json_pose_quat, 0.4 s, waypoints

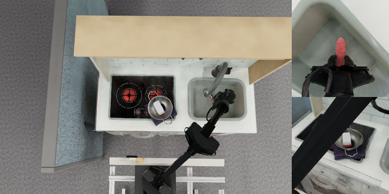R 317 -255 40, 0 0 -100, -71 70 0, 20. Camera 127 38 1120, 19 1 -98, 4 -100 -1
{"arm": {"position": [0.317, -0.255, 0.040], "rotation": [0.003, 0.385, -0.923, 0.000], "gripper": 0.020}}

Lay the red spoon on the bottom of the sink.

{"arm": {"position": [0.320, -0.256, 0.014], "rotation": [-0.002, 0.399, -0.917, 0.001], "gripper": 0.000}}
